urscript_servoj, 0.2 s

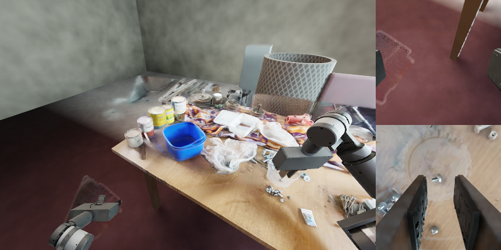R joints 155 -74 52 81 43 -115 -146, 554 -388 59, 20 0 -98, 5 -100 1, 21. L joints -78 -91 105 -101 20 45 -23, 562 401 -169, 72 1 -69, 2 -100 1, 86. Torso joints 445. Base. Camera 143 2 574, 83 1 -55, 1 -100 -1
servoj([2.7030, -1.3002, 0.9103, 1.4056, 0.7545, -2.0144, -2.5528]) # right
rq_move(194) # right
servoj([-1.3610, -1.5843, 1.8359, -1.7614, 0.3425, 0.7903, -0.3949]) # left
rq_move(0) # left
set_torso([0.445])
set_base([0.000, 0.000, 0.0000])

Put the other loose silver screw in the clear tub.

servoj([2.7375, -1.3055, 0.9145, 1.3914, 0.7734, -2.0421, -2.5607]) # right
rq_move(196) # right
set_base([0.000, 0.000, -0.0005])
